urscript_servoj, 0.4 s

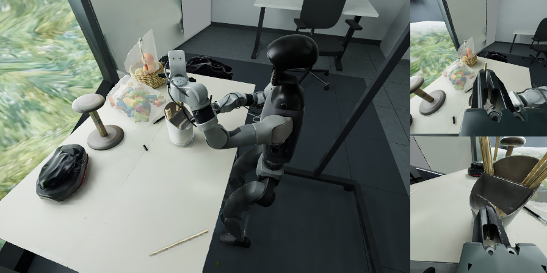R joints -25 -27 28 -19 36 31 -4, 346 1 118, 76 60 -23, 62 -78 0, 0. L joints -85 42 -9 14 -41 63 -47, 383 26 373, 48 -86 -17, -88 -47 -6, 3. Camera 77 655 757, 21 -66 -72, -95 -30 0
servoj([-0.4331, -0.4770, 0.4940, -0.3321, 0.6197, 0.5477, -0.0644]) # right
rq_move(255) # right
servoj([-1.4857, 0.7353, -0.1616, 0.2390, -0.7168, 1.0925, -0.8227]) # left
rq_move(247) # left

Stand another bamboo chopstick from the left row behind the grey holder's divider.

servoj([-0.4300, -0.4777, 0.4943, -0.3267, 0.6274, 0.5654, -0.0700]) # right
servoj([-1.6041, 0.6074, -0.2327, 0.5281, -0.6297, 0.9437, -0.8246]) # left
rq_move(255) # left
